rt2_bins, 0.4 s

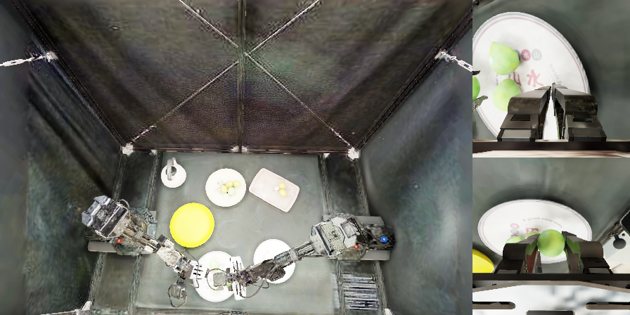R -189 38 48, -8 48 -87, -99 -16 0, 31. L -172 143 17, -21 -41 -89, 17 88 -45, 0. Camera -233 1 1252, 45 1 -89, 3 -100 0

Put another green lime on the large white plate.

0 127 129 120 128 128 128 255 128 128 128 128 128 128 255
